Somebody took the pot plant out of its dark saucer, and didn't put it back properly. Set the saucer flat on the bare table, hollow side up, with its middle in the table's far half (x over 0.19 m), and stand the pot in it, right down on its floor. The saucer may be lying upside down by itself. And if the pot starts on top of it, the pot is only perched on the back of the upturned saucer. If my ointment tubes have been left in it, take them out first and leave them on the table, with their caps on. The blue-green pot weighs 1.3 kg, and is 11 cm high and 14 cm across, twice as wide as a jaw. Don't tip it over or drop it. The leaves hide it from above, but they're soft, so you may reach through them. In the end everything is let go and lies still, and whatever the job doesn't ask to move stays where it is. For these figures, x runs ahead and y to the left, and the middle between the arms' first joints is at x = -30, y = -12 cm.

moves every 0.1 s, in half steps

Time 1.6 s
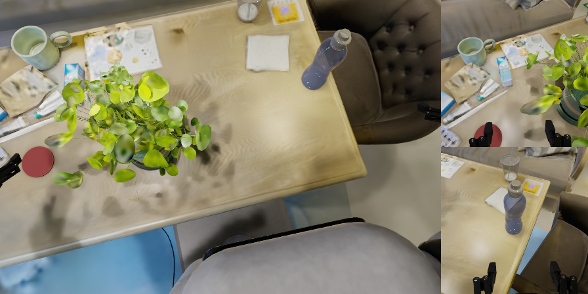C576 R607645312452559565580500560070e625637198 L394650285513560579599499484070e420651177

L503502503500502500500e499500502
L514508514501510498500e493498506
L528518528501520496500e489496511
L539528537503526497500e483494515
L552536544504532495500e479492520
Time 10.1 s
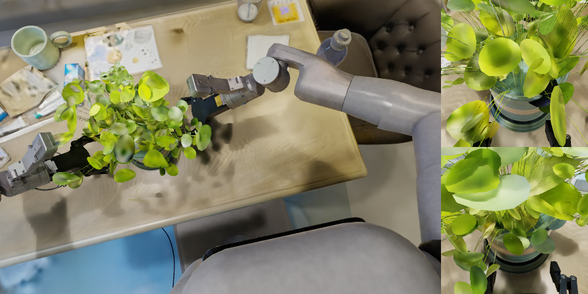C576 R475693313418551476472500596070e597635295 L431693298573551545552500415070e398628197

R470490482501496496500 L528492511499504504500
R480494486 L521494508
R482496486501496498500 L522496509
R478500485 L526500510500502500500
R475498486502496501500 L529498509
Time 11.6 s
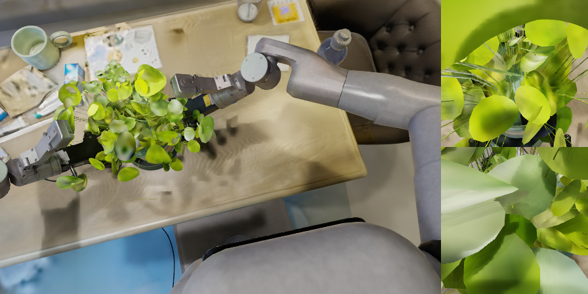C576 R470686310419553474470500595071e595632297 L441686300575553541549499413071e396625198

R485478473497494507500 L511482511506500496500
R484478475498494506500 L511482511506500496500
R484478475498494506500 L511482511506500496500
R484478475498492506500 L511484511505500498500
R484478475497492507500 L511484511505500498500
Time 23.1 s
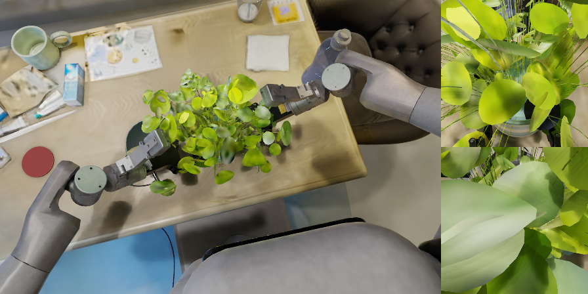C576 R515696309419553474469500595071e624625282 L482696299574553543550500414071e402639200

R520498510 L479498492500498500500
R538478517498506506500 L463476484504496495500
R557456524495506513500 L444456474506494490500
R572450535497508514500 L426454469506492490500
R574452537497510514500 L428456465506492490500
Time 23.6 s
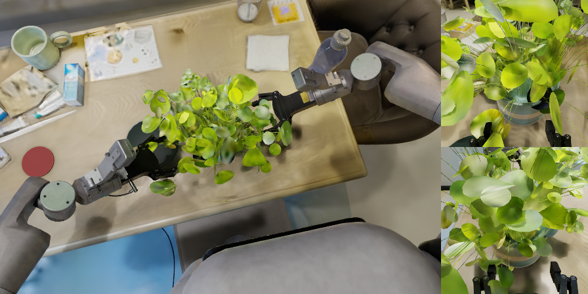C576 R527686314413544476473500596071e630621278 L471685294576543549555500416071e397626194

R547476523499506508500 L456480476503496497500
R518498509 L485504488
R501504498 L501502496
hold
hold
L499504504e500504500
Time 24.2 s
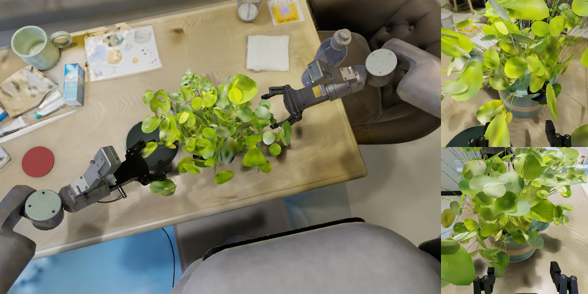C576 R531684317412542477475500597071e632620276 L467684292575542550555500417071e396619193

L494510515497494501500e504516501
L488520532494486504500e506530500
L484528545493482506500e511544504
L483534555492478505500e515556510
L482538564491474507500e519564516
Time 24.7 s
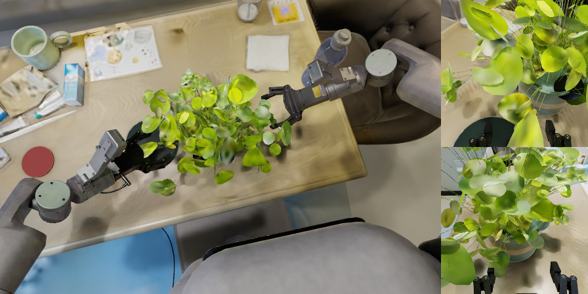C576 R531684316412542477475500597071e632620276 L463692302565550558567498426071e398628194

L483542566488472508500e524570520
L487542568486472509500e530574529
L489540567486474509500e533574536
L494534564486476509500e537572542
L499532558483476511500e542568546
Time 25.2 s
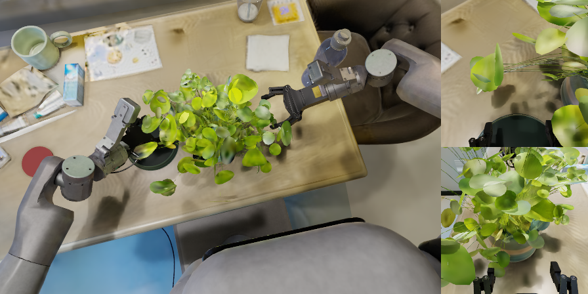C576 R531684316412542477475500597071e632620276 L459703317543565563584497445071e406645202

L506526552485480511500e543560549
L510520545486484509500e542552551
L513516537486486509500e541544548
L514510529488488508500e538536545
L515504521489492506500e532526538
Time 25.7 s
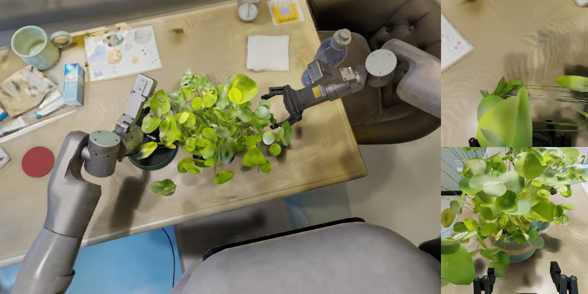C576 R531684316412542477475500597071e632620276 L460708326528577558591499458071e416657213

L511504515492494505500e525518529
L508500512497496503500e516510519
L503502503e508504507
L499502502
hold
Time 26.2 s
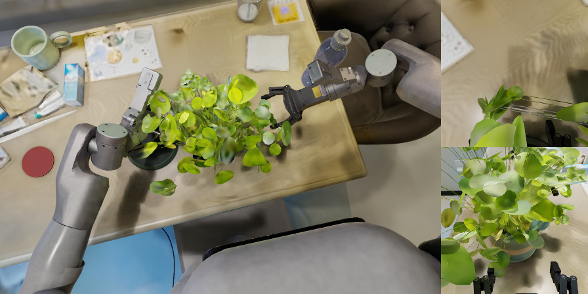C576 R531684316412542477475500597071e632620276 L462709328525578557592500460071e419659217

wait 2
L500512500
L501524498
L501532496
L501524496
L497516490
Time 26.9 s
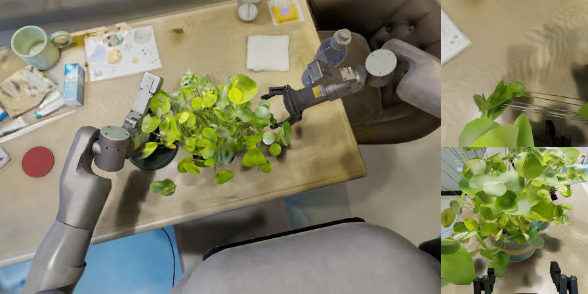C576 R531684316412542477475500597071e632620276 L461713327525579557592500460071e419659216

L495514485e485488490
L490510477e479484483
L485504473
L487500472
L487500472
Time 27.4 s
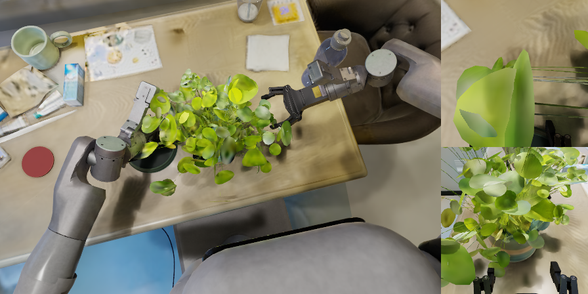C576 R531684316412542477475500597071e632620276 L459715322525579557592500460071e416657211

L487500472
L487500472
L487500472
L491502479
L491502479e482482486
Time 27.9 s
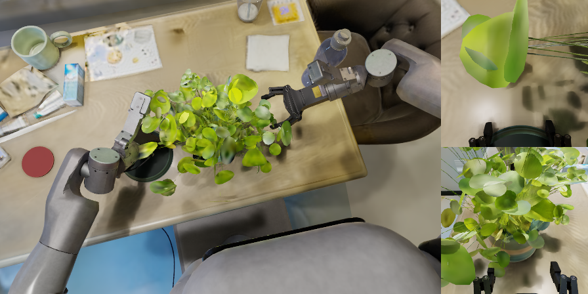C576 R531684316412542477475500597071e632620276 L456715316525578557592500460071e413654205

L490500477e481478482
L486500471
L488500470
L487500472
L487502472
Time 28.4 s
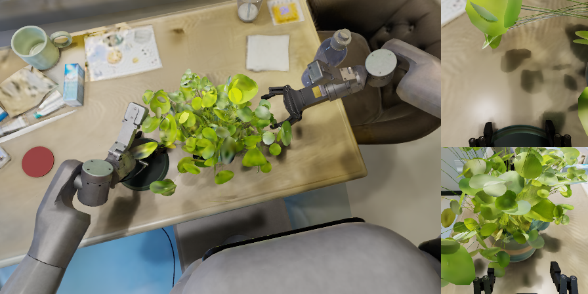C576 R531684316412542477475500597071e632620276 L453715309525578557592500460071e409649200

L487502472
L491502479
L491500479
L490500475
L487500472
